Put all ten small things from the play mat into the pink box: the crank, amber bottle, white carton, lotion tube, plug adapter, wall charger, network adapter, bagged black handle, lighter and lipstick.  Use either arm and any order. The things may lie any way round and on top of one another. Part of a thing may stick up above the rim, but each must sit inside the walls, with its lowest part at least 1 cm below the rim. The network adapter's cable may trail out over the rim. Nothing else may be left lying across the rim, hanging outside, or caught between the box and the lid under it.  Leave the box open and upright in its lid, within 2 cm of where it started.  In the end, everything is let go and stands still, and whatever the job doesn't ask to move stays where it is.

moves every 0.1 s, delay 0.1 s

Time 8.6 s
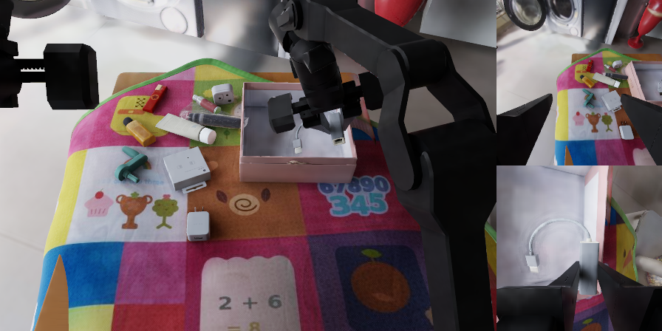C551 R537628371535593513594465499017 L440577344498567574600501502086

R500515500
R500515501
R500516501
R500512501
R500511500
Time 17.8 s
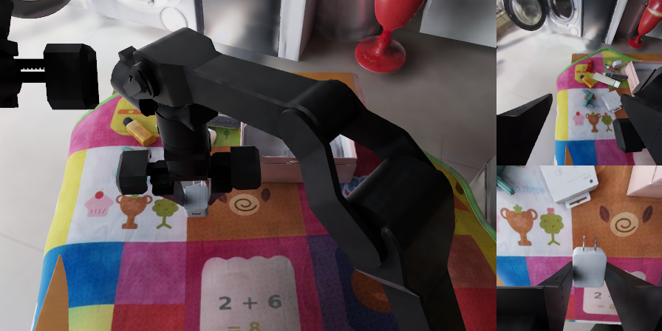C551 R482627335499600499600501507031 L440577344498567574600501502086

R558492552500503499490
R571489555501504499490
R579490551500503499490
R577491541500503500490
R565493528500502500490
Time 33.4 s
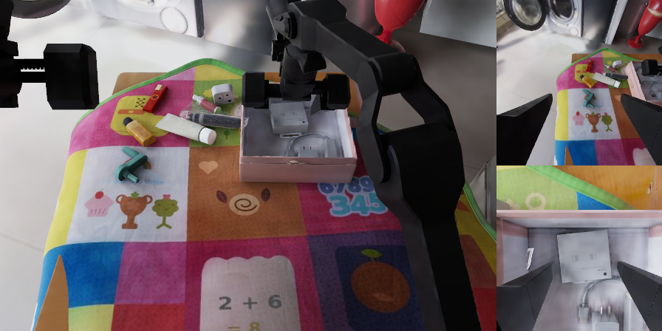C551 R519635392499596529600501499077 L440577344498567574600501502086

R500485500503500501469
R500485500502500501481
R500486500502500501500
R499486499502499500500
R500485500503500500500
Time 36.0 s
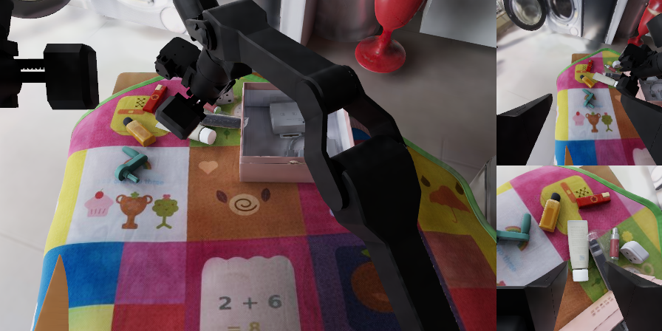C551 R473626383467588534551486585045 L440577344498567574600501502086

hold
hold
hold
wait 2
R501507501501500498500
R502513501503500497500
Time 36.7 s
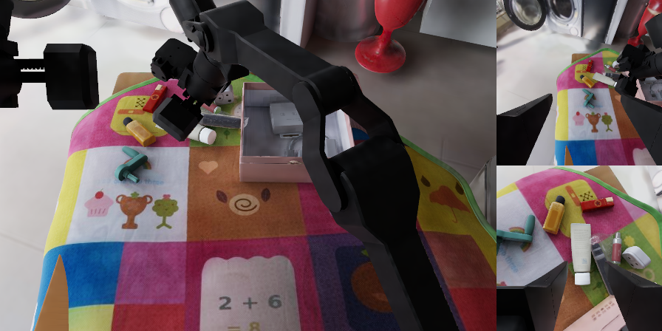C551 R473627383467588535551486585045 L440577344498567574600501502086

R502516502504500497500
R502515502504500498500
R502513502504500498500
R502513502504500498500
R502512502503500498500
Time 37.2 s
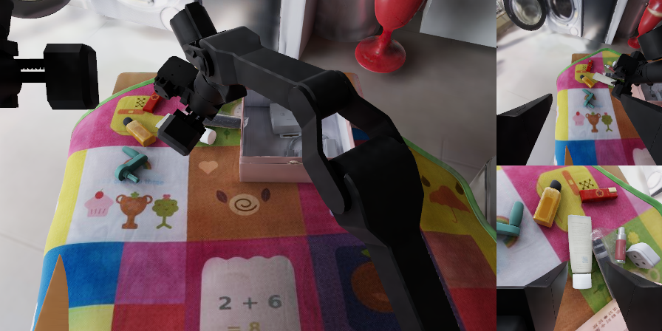C551 R474635384470587540550478584045 L440577344498567574600501502086

R501512501
R500513500
R500515500
R500509500
R500506500
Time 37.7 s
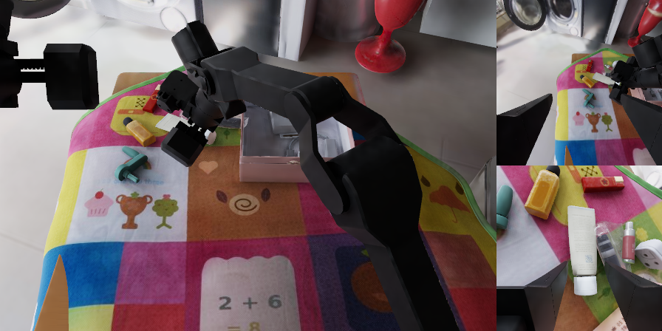C551 R474641384471586541550477584045 L440577344498567574600501502086

R500506500
R500504500501500500460
R500502500500500499460
R499500500500500500470
R499499501500500500478
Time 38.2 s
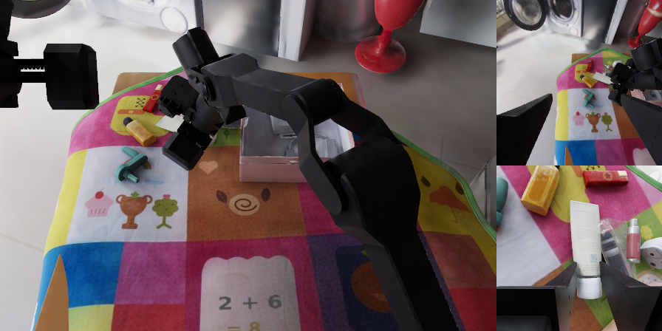C551 R475642384472586542550476583022 L440577344498567574600501502086

R500500500500500500478
R500499500500500500478
R500494500
R500488500
R500484500
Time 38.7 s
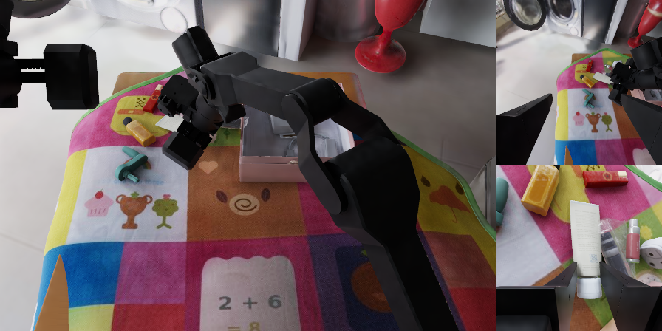C551 R475640384472586542550476583022 L440577344498567574600501502086

R500484500
R500484500
R500484500
R500488500
R500489500
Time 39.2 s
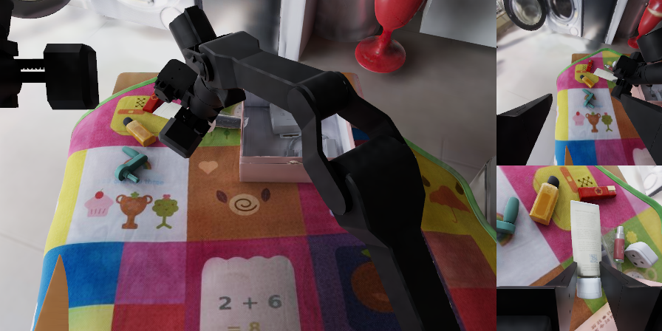C551 R475633384471586542550476583022 L440577344498567574600501502086

R500487500
R500484500
R500485500
R500485500
R500485499
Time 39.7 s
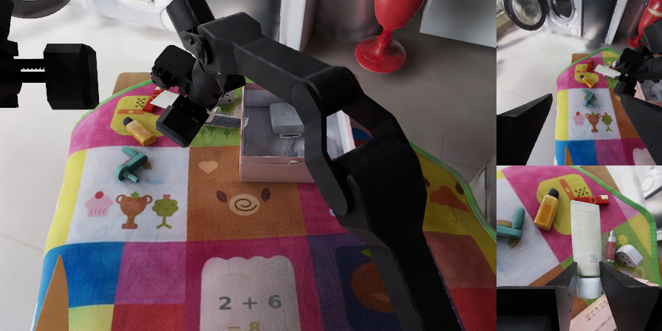C551 R474626384471586542550476583022 L440577344498567574600501502086

R500489500
R500494500
R500496500
hold
hold
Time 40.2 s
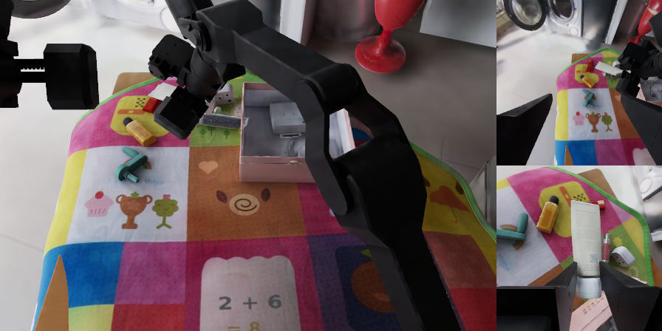C551 R474623384471586542550476583022 L440577344498567574600501502086

hold
hold
R506500502500499499490
R523499507499496498490
R545499513498493498490
R563497515497491498490
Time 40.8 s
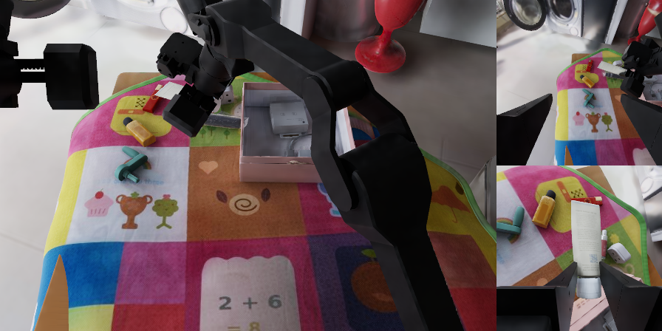C551 R483622387471587539545476586021 L440577344498567574600501502086

R573496513496490499490
R576494508497489500490
R573491505499489502490
R565492501500490503490
R550493498500492503490
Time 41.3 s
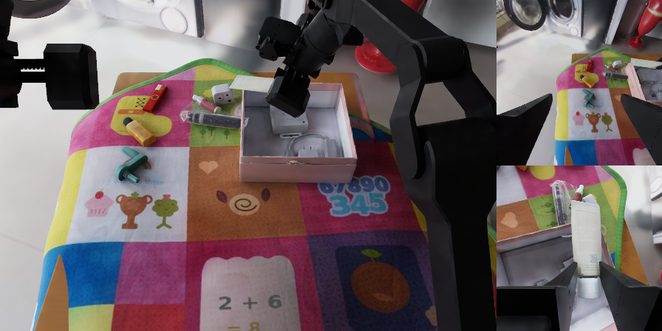C551 R520619392464588530529480594021 L440577344498567574600501502086

R530495497500495502490
R511497498
hold
hold
hold
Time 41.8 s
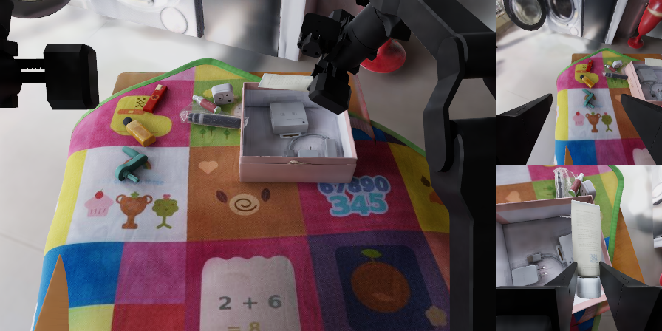C551 R527618391461588528525481595021 L440577344498567574600501502086

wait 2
R500506500
R500512501
R500516500
R500515500
R500515500
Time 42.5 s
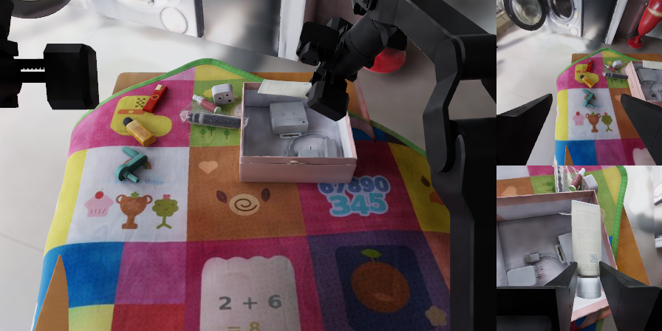C551 R527623391461588528526481595021 L440577344498567574600501502086

R500511500
R501511500
R501513500
R500515500500501500490
R499516500
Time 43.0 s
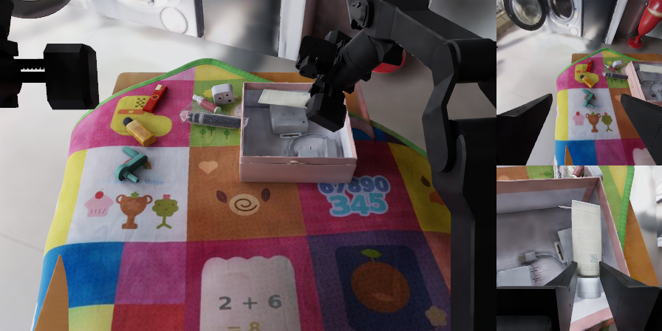C551 R527629391461587529526481595021 L440577344498567574600501502086

R500515500
R501511500
R501509500
R500507500
R500505500500500500526
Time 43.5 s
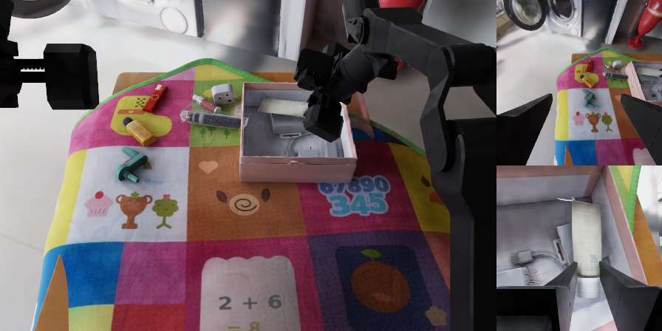C551 R527634391461587529527481594021 L440577344498567574600501502086

R500502500500500500526
R500501500500500500524
hold
hold
hold
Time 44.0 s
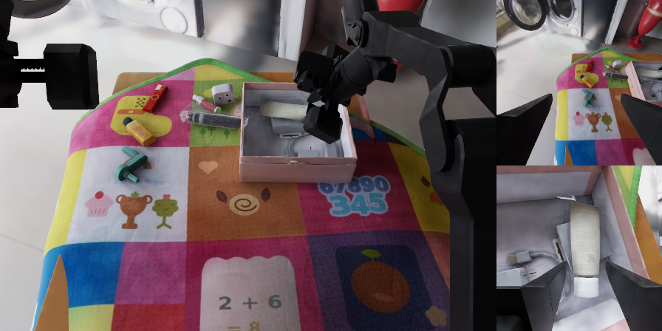C551 R527635392461587529527480594047 L440577344498567574600501502086

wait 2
R500494500
R500489500
R500485500
R500483500
R500484500
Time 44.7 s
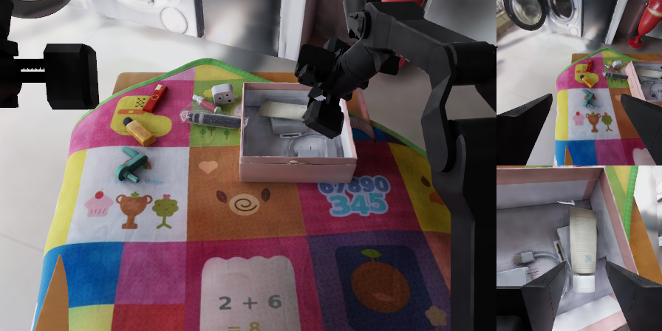C551 R527630391461587529527481594047 L440577344498567574600501502086

R500484500
R500490500
R500493500500500500488
R500494500500500500488
R500495500
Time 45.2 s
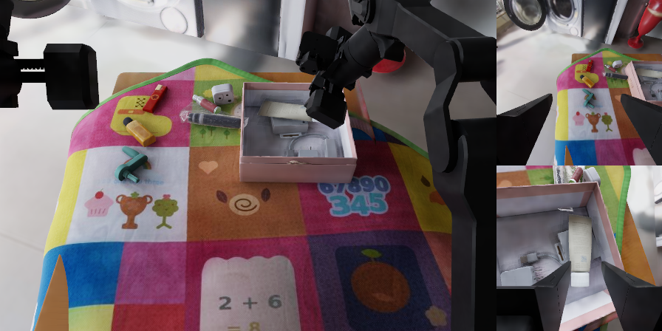C551 R527625391461587529526481594032 L440577344498567574600501502086

hold
hold
hold
hold
R489499503
R459498508502502500500
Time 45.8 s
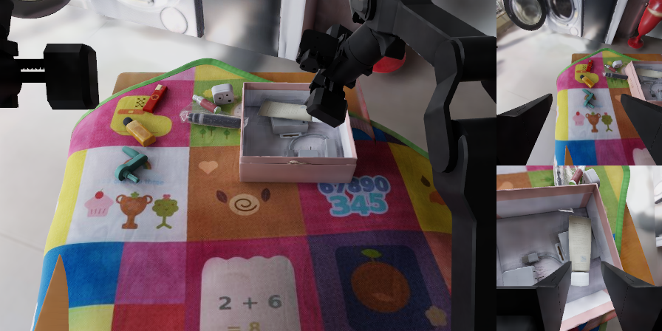C551 R526624392461587529527480594036 L440577344498567574600501502086

R421496511505503502500
R393494507507504505500
R387491499507504507500
R400490492506504508500
R433493490503503506500
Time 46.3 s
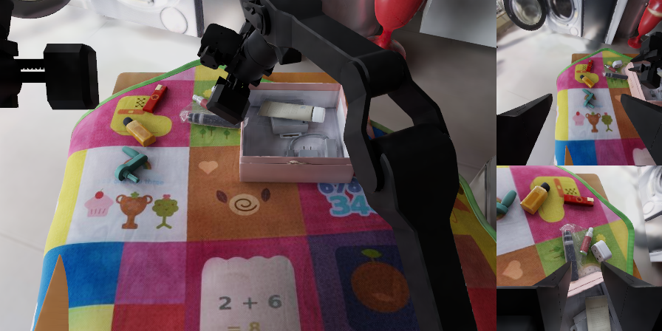C551 R478621392456580540534474590036 L440577344498567574600501502086

R473498496501502503500
R496500501
R502501501
hold
hold
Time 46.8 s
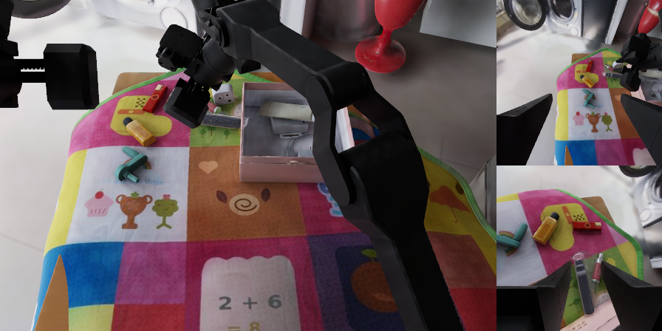C551 R472621391455579541536474589036 L440577344498567574600501502086

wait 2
R501506502
R501512503499500499500
R501515504
R502514504
R502514504
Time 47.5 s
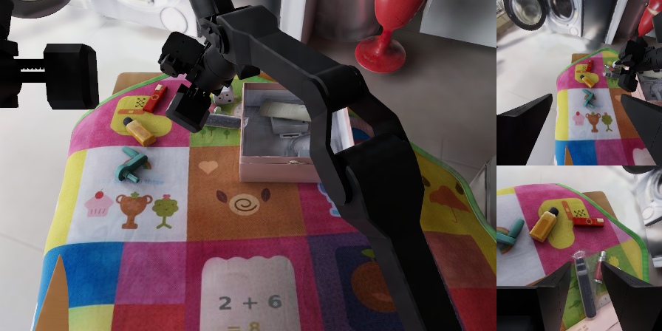C551 R472626392455580541536474590036 L440577344498567574600501502086

R502511504
R501511504499500499500
R501512504
R501513503
R502514504499499500500
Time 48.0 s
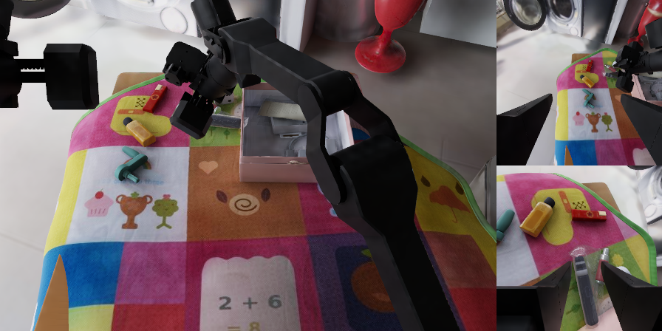C551 R473632394456580540536475590036 L440577344498567574600501502086

R502515505
R501511503
R500510502
R499512500
R500515500
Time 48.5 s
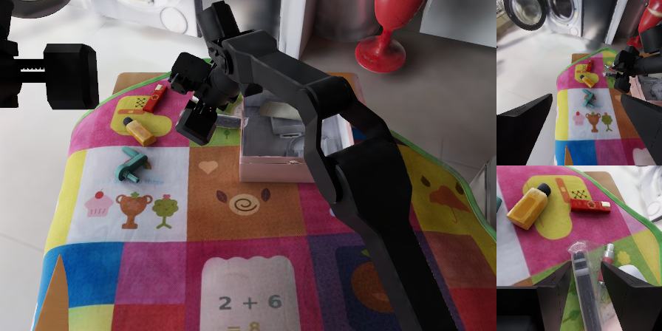C551 R474638396456581539536476590036 L440577344498567574600501502086

R500510500
R500506500
R500505500
R500505500500500499464
R500502500500500499464
